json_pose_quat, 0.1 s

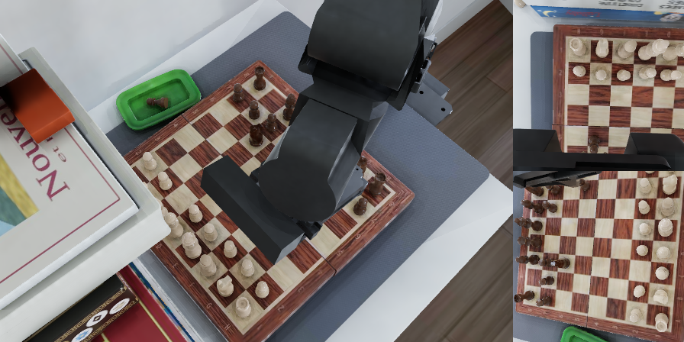R 251 93 76, 28 0 -96, 1 -100 0, 21. Camera 438 209 573, -30 -34 -89, -75 66 -1
{"arm": {"position": [0.251, 0.093, 0.076], "rotation": [0.000, 0.990, 0.004, 0.140], "gripper": 0.021}}

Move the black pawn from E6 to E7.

{"arm": {"position": [0.250, 0.092, 0.074], "rotation": [0.000, 0.991, 0.005, 0.137]}}
